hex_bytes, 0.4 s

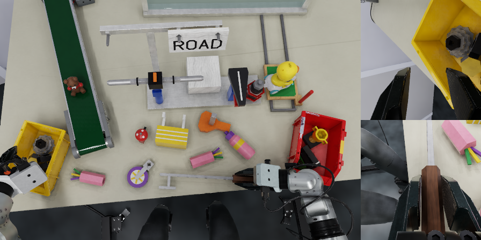R 153 782 70, -86 50 5, 6 0 100, 20. L -382 697 118, -8 60 79, 25 78 -57, 36. Camera 821, 0 96 28, 100 0 0

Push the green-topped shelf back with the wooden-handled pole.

81B7FE78D7D5802815E578008008008008008008CD
